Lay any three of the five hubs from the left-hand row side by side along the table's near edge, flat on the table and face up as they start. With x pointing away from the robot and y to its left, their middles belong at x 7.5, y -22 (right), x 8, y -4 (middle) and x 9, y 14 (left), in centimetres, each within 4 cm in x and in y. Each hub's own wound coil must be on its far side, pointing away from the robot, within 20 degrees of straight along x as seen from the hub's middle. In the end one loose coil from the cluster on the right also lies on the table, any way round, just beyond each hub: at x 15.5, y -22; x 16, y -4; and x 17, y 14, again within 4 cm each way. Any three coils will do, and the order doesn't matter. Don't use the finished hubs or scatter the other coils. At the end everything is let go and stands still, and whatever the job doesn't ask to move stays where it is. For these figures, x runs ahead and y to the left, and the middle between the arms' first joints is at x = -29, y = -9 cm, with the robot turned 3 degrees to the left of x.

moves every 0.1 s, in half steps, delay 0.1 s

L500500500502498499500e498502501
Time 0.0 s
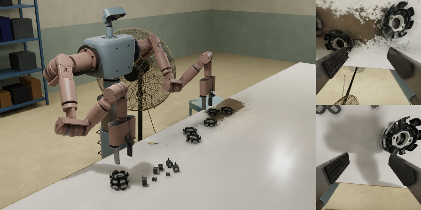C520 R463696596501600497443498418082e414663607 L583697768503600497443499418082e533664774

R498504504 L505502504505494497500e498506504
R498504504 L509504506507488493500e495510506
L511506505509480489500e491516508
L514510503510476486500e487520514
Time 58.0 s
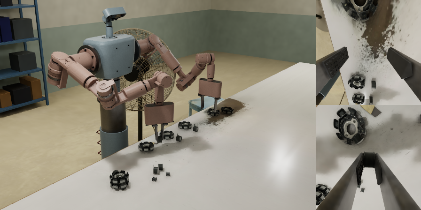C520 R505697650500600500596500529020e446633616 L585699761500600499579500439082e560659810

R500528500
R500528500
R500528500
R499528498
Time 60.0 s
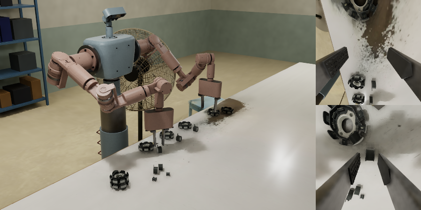C520 R504704649500600500595500530047e445636616 L585699761500600499579500439082e560659810

R501470502500500500523
R501472502500500500507
R500484500
R502494499
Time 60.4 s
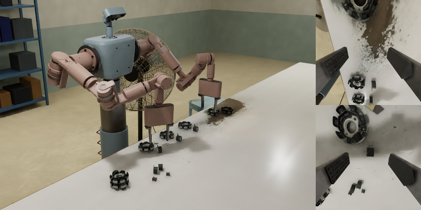C520 R504699649500600500596500529082e446633615 L585699761500600499579500439082e560659810

hold
hold
R480502475e478508476
R431504419502500499500e427526429
R390506377e384534400
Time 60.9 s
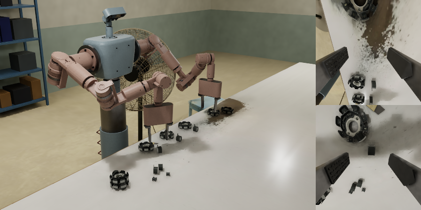C520 R501697645501600500595499530082e443633612 L585699761500600499579500439082e560659810

R399508393e396524421
R448504446e448510463
R485502486
hold
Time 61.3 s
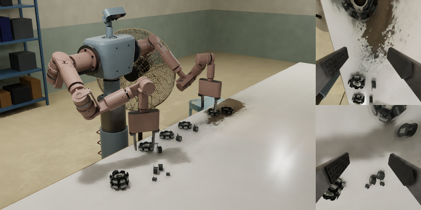C520 R486698628500600500596500529082e427638599 L585699761500600499579500439082e560659810

hold
hold
hold
hold
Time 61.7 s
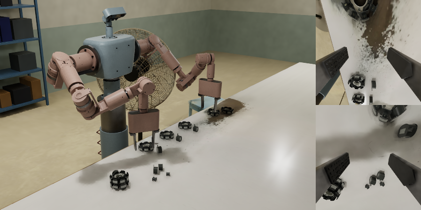C520 R486698628500600500596500529082e427638599 L585699761500600499579500439082e560659810

hold
hold
hold
hold
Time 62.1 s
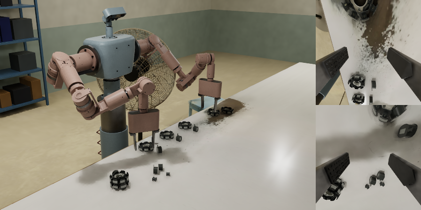C520 R486698628500600500596500529082e427638599 L585699761500600499579500439082e560659810

hold
hold
hold
hold
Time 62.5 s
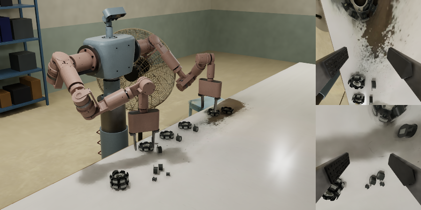C520 R486698628500600500596500529082e427638599 L585699761500600499579500439082e560659810

done
